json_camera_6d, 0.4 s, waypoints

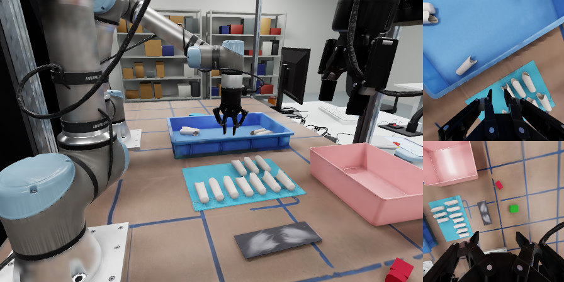R 203 -51 393, -8 92 37, 1 37 -93, 87. L 69 -34 941, -2 94 34, 95 12 -28, 32. Camera 448, 1 -93 -37
{"right": {"position": [0.203, -0.051, 0.393], "rotation": [0.997, 0.068, 0.040, 0.012, 0.375, -0.927], "gripper": 0.087}, "left": {"position": [0.069, -0.034, 0.941], "rotation": [0.302, -0.321, 0.897, 0.953, 0.121, -0.278], "gripper": 0.032}}

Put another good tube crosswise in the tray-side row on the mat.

{"right": {"position": [0.203, -0.052, 0.393], "rotation": [0.997, 0.068, 0.041, 0.012, 0.375, -0.927], "gripper": 0.087}, "left": {"position": [0.017, -0.063, 1.032], "rotation": [0.768, -0.154, 0.622, 0.640, 0.124, -0.759], "gripper": 0.031}}
